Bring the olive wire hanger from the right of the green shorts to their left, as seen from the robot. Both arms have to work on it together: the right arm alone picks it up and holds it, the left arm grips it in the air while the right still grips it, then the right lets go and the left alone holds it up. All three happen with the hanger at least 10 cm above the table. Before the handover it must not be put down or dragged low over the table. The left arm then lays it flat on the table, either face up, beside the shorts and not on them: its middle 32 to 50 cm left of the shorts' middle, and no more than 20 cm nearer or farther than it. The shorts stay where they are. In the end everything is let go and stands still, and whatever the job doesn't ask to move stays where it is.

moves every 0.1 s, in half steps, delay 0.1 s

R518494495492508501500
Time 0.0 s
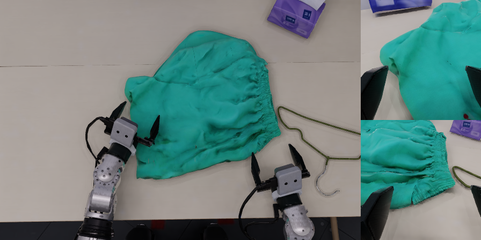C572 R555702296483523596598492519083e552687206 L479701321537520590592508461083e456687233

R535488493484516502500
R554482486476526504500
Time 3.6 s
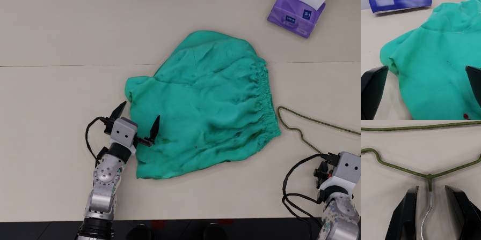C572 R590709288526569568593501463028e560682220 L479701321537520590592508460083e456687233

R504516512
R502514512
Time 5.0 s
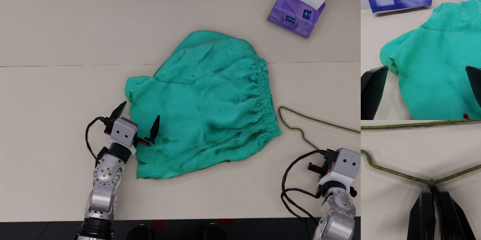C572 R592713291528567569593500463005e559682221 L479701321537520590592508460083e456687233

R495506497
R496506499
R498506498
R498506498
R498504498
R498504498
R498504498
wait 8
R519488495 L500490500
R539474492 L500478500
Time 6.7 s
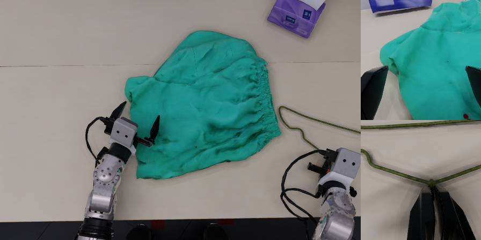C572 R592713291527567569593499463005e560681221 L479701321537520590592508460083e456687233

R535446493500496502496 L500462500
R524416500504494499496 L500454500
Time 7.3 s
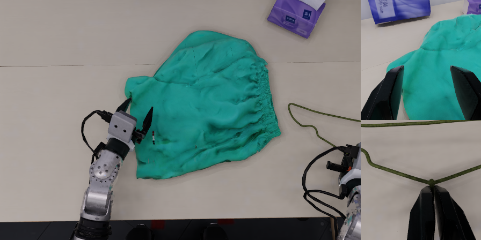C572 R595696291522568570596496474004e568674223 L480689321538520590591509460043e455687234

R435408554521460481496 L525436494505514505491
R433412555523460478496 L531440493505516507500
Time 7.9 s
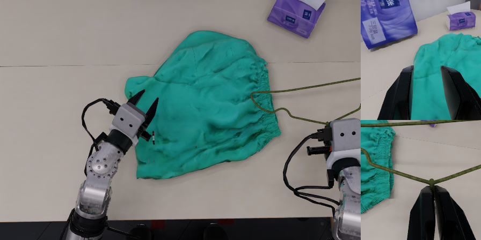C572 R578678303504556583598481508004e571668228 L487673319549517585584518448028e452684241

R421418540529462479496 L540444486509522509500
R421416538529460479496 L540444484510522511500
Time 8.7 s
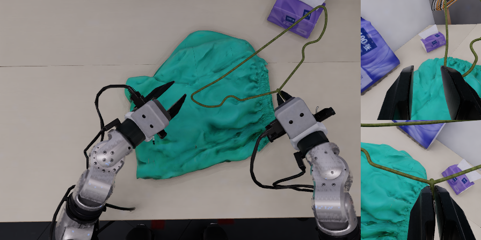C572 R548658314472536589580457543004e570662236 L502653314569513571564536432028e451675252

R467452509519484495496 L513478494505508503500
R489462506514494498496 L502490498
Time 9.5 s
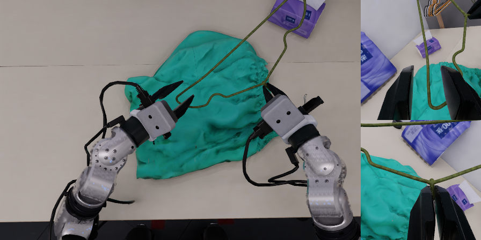C572 R542653315464530588574451547004e570660238 L505650312573513568559539429028e451673255

R504490501 L496496503
R502496500
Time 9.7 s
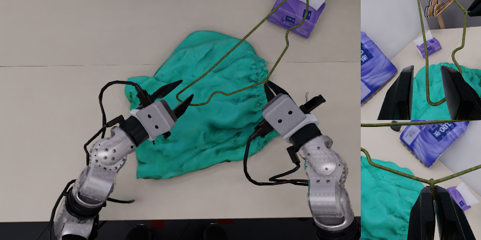C572 R542651316464528589574450546004e570660238 L505650312572512568559539430028e451673255

hold
hold
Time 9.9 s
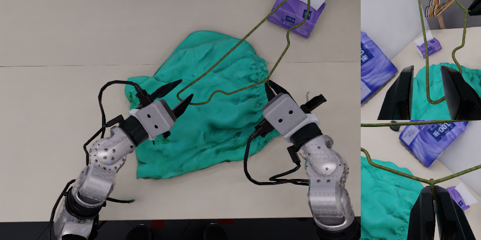C572 R542651316465528589574450545004e570660238 L505650312572512568559539430028e451673255

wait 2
L516504514
L528506524498498500500
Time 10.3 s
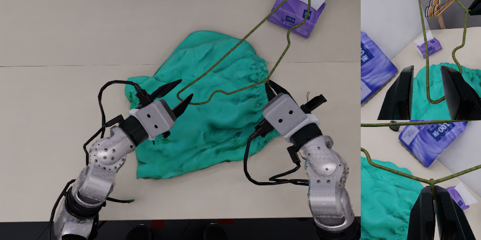C572 R542651316465528589574450545004e570660238 L505649313572512568559539430028e452672255

L530506522
L523512521
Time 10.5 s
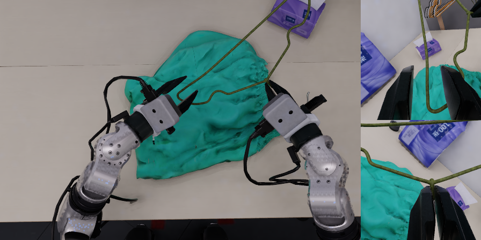C572 R542651316465528589574450545004e570660238 L508650315573513568559538429028e453672256

L519512519
L519510519502498500500
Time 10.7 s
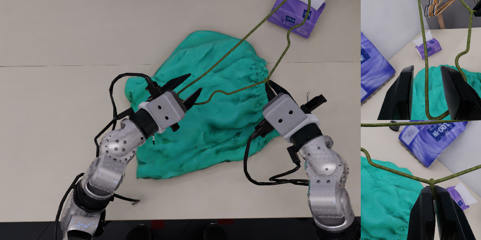C572 R542651316465528589574450545004e570660238 L509651316572513568560538429028e455671257

L517506516
L514506512
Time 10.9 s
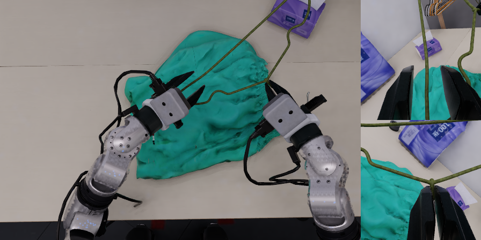C572 R542651316465528589574450545004e570660238 L511652318572513568560537429028e456671257

L514504512
L511502506
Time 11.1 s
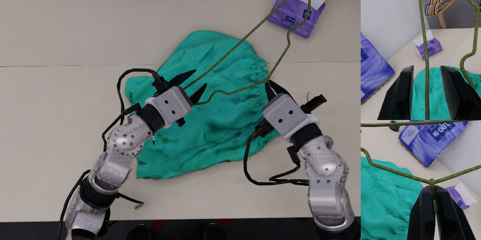C572 R542651316465528589574450545004e570660238 L512653319572513568560537429028e457671258

L511502506
L511504508
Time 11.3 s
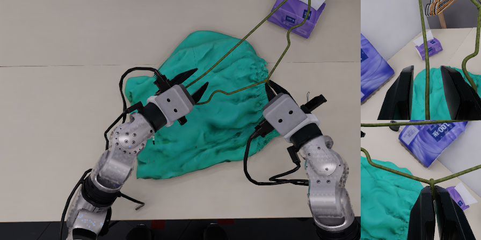C572 R542651316465528589574450545004e570660238 L512653320572513568560537429028e457671258

L509502507502498500472
L507500503504498501471
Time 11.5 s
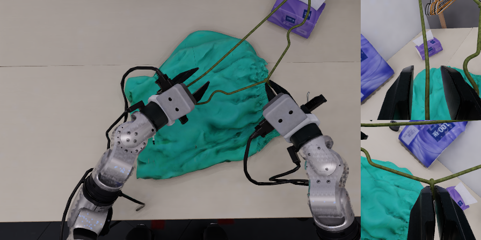C572 R542651316465528589574450545004e570660238 L513654321572513568560537429021e458671258

L506496499504500501486
L504496499
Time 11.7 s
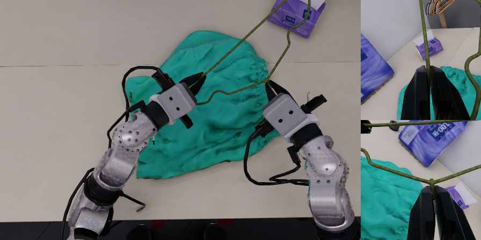C572 R542651316465528589574450545004e570660238 L513654321571513569561537430004e458671258

L504496499
L504498499
L504496499
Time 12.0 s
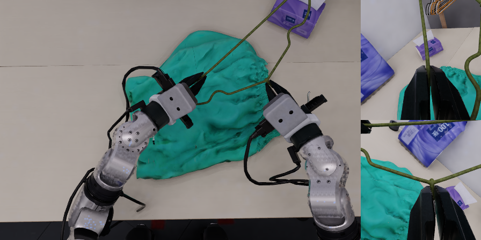C572 R542651316465528589574450545004e570660238 L513654321571513569561537430004e458671258

L502498500
hold
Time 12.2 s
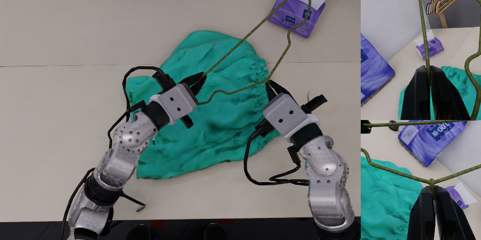C572 R543651316465528589574450545004e570660238 L513654321571513569560538430004e458671258

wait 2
R498500500500498500524
R498502500500498500524
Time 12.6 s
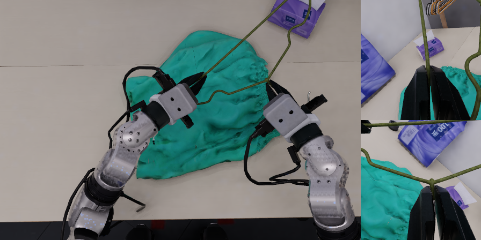C572 R542651316465528589574450545007e570660238 L514654321571513569560539430004e458671258

R500500500500500500517
hold
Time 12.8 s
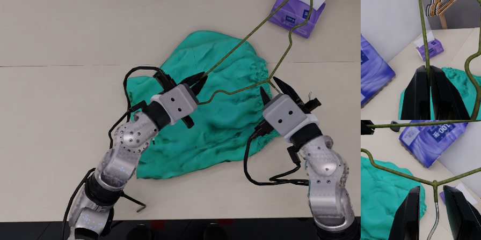C572 R542651315464528589574450545026e570660238 L514653321572512569560539430004e458671258

hold
hold
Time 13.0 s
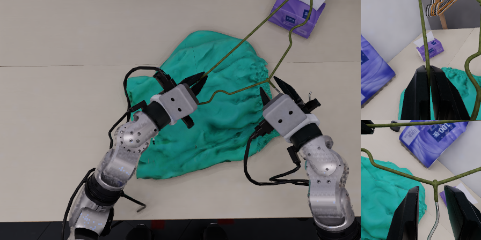C572 R542651315464528589574450545027e570660238 L514653321572512569560539430004e458671258

hold
R499490494
R496482486
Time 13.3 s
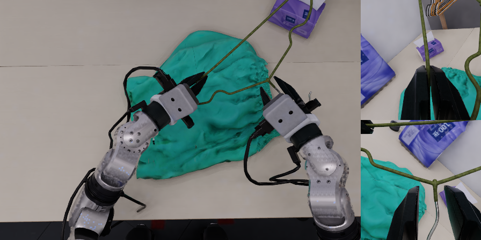C572 R542651315465528589574450545027e570660238 L514653321572512569560539430004e458671258

R492464475 L485504506496494501496
R493450467 L469506511494488501496
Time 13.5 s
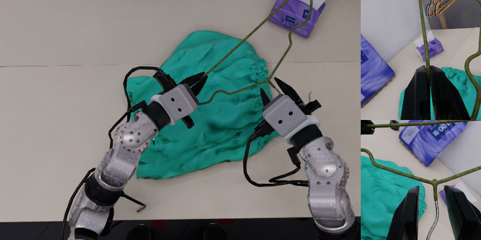C572 R542649314465529589574450545027e570659238 L514654321571513569560538430004e458671258

R495452466 L444510517492480499496
R499458468 L426514519490474500496
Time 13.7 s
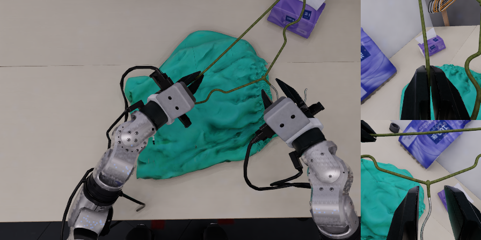C572 R542645312465528590574449544027e571657238 L511654322569515571563537432004e457671258

R502466473 L426516519488474500496
R503470477 L425516515488474500496
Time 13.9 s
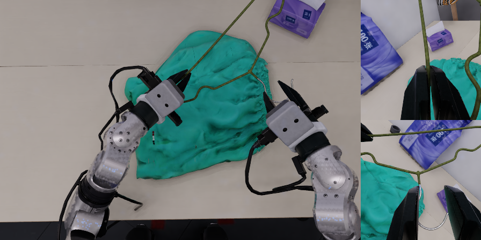C572 R541642309465528590574449544027e571656238 L504656324563517576568535436004e456672257

R501474480 L421518514488474498496
R502478484 L423518514488474498496
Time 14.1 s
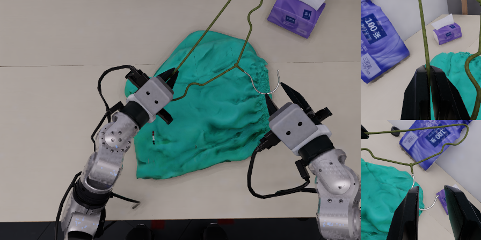C572 R541639307465528589574450545027e572654239 L498657325557520580573533440004e454672256

R502486490 L423518510488474498496
R501494496 L420520508488472498496
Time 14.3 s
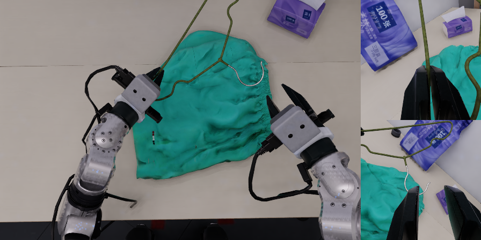C572 R541638306465528589574450545027e572653239 L491659326550523583578531445004e452673255

R502496498 L424520505488474498496
R502496498 L423520501488474498496
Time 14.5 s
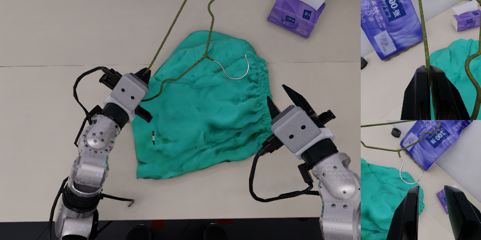C572 R542637306465528589574450545027e572653239 L485661327543526586582528450004e451673255

L419522500488472498496
L423522497488474498496
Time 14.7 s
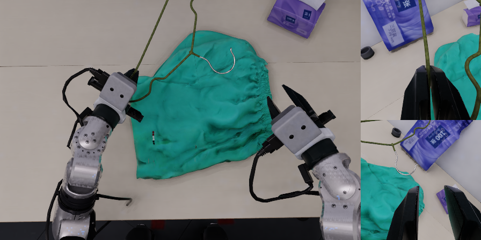C572 R542637306465528589574450545027e572653239 L478662327537529588586526456004e450673254

L422522496488474498496
L420526492488472498496
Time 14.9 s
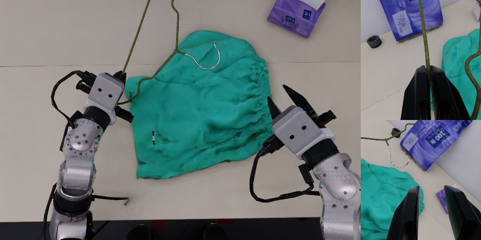C572 R542637305465528589574450545027e572653239 L472664327530532590589523462004e448674253

L426526491489474496496
L425526487489474496496
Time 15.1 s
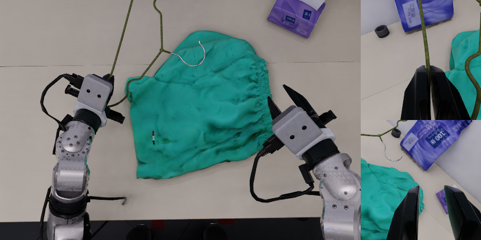C572 R542637305465528589574450545027e572653239 L465667326524535590592521468004e447674252

L419526486490472498496
L423526485490472498496
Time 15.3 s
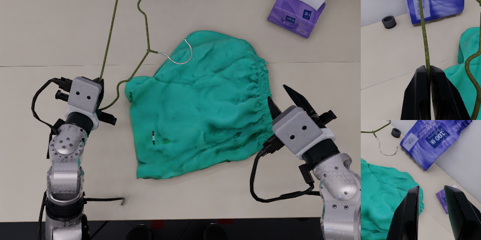C572 R542637305465528589574450545027e572653239 L459669325518538591595518474004e446675250

L422528481488472498496
L420530478487470496496
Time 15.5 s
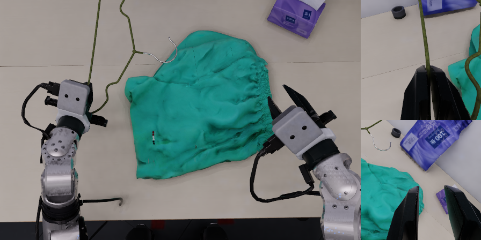C572 R542637305465528589574450545027e572653239 L453671324511541591597516481004e446676249

L426530477489472496496
L427530475489472496496
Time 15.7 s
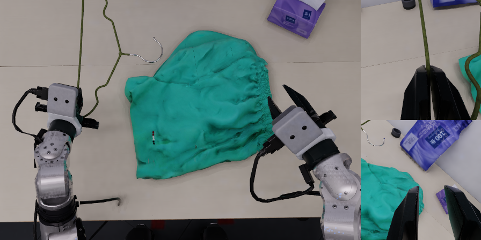C572 R542637305465528589574450545027e572653239 L446674322504544589598513489004e445676248

L429534472489474496496
L433536472489474496496
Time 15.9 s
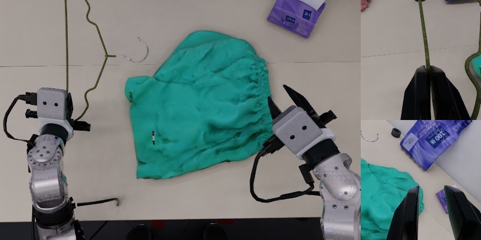C572 R542637305465528589574450545027e572652239 L440676320498547588599511496004e444677246

L433538470489474496496
L432544466489472496496
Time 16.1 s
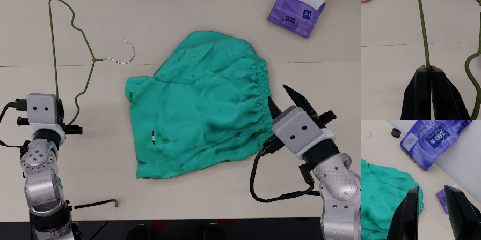C572 R542637305465528589574450545027e572652239 L435679318492549587599509504004e444678245

L436542467489474496496
L438546467489476496496
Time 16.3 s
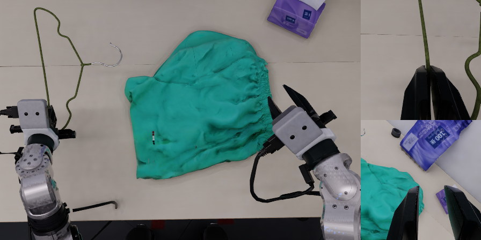C572 R542637305465528589574450545027e572652239 L429683315486552584599507511004e444679243

L438548465489474494496
L442548464491476495496
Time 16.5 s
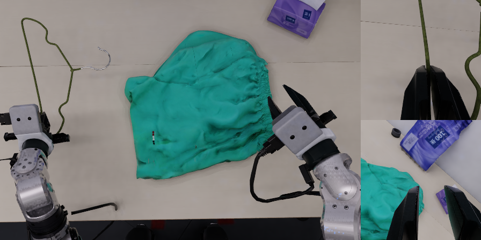C572 R542637305465528589574450545027e572652239 L424686313482555581598505518004e444680242

L446550464493478495496
L446554464491478497496
